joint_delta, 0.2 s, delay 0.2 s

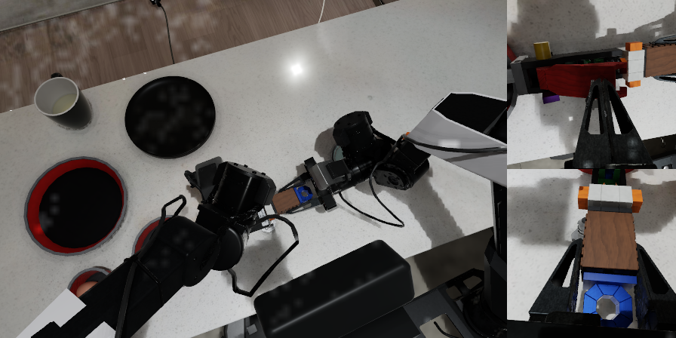R joints 19 115 -39 -42 59 -49, 304 -77 51, 3 94 -33, 100 -3 0, 36. L joints -55 109 -87 34 23 -42, 305 26 123, 32 -22 -92, -10 -97 20, 0. Camera 186 51 718, 29 -13 -95, -41 -91 0

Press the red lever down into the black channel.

R500500500500500504464 L493540494469509493500
